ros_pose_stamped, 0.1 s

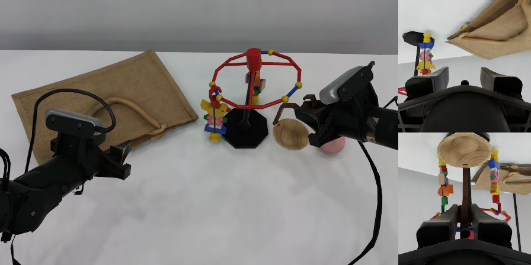R 382 -178 193, 61 60 -52, -69 73 4, 18. L 312 179 183, 77 -30 -56, 36 93 -1, 49. Camera 4 1 698, 54 4 -84, 3 -100 -2
right_pose: {position: {x: 0.3819, y: -0.1778, z: 0.1933}, orientation: {x: -0.314, y: 0.815, z: 0.194, w: 0.447}}
right_gripper: {position: 0.0177}
left_pose: {position: {x: 0.3115, y: 0.1792, z: 0.1834}, orientation: {x: 0.162, y: 0.869, z: -0.089, w: 0.459}}
left_gripper: {position: 0.0491}

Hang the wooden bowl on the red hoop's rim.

right_pose: {position: {x: 0.3836, y: -0.1740, z: 0.1952}, orientation: {x: -0.327, y: 0.809, z: 0.192, w: 0.449}}
right_gripper: {position: 0.0000}
left_pose: {position: {x: 0.3117, y: 0.1791, z: 0.1837}, orientation: {x: 0.163, y: 0.869, z: -0.089, w: 0.459}}
left_gripper: {position: 0.0503}
